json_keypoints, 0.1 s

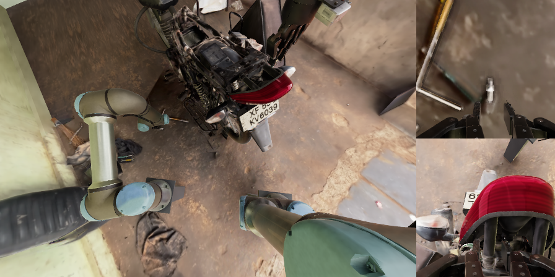R 482 -155 889, 0 0 -100, -68 74 0, 32. L 552 595 79, 0 0 -100, -97 -26 0, 33. Camera 77 3 1220, 32 8 -94, 11 -99 -5
{"right": {"points": [481.9, -154.7, 1008.5, 499.2, -174.2, 888.5, 464.1, -135.8, 888.5]}, "left": {"points": [551.5, 594.7, 199.2, 525.7, 587.7, 79.1, 577.3, 601.4, 79.2]}}

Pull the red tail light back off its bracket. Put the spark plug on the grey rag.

{"right": {"points": [480.3, -154.4, 986.6, 497.7, -173.8, 866.6, 462.5, -135.3, 866.6]}, "left": {"points": [554.6, 585.3, 171.7, 529.3, 578.1, 51.6, 580.2, 592.3, 51.7]}}
